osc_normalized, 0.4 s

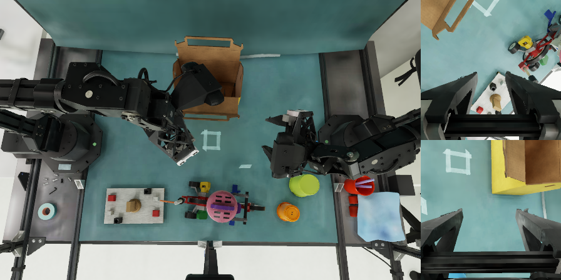R -15 -153 221, 44 51 -74, 87 -5 48, 65. L -36 76 295, -1 -12 -99, -81 -58 8, 34. Camera -152 -1 784, 21 0 -98, 0 -100 0

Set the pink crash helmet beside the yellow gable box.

[-0.130, -0.141, 0.022, -0.070, 0.188, -0.044, -0.99, -0.287, -0.101, 0.050, -0.092, -0.040, -0.297, -0.01]
